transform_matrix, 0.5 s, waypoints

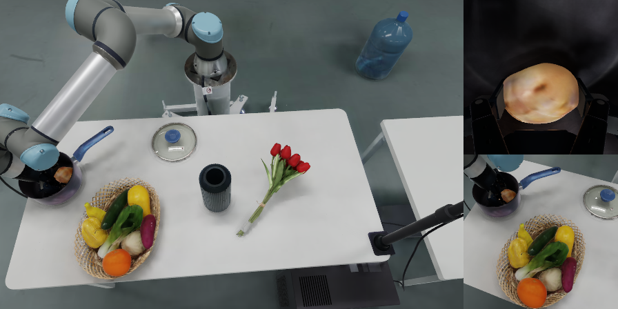R 712 -222 20, -30 25 -92, -64 -77 0, 72. Camera 855 470 960, -44 -18 -88, -40 91 1
matrix: 0.707 -0.638 -0.304 0.712 -0.588 -0.770 0.248 -0.222 -0.392 0.004 -0.920 0.020; gripper: 0.072

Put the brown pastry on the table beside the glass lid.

matrix: 0.709 -0.639 -0.300 0.728 -0.589 -0.770 0.246 -0.229 -0.388 0.002 -0.922 0.113; gripper: 0.032
